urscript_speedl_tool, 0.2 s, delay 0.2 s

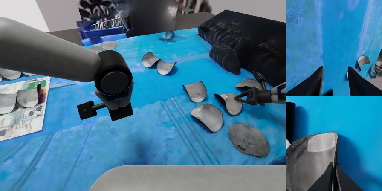R 472 508 476, -51 68 53, 85 50 17, 4. L -86 371 328, -18 75 63, -30 -65 69, 36. Base. Camera 549, 1 72 70, 100 -1 0

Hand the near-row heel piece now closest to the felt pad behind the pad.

speedl(in_tool([0.000, 0.000, 0.000, 0.00, 0.00, 0.00]), a=5) # right
rq_move(175) # right
speedl(in_tool([0.000, 0.000, 0.000, 0.00, 0.00, 0.00]), a=5) # left
rq_move(148) # left
set_base([0.000, 0.000, 0.00])
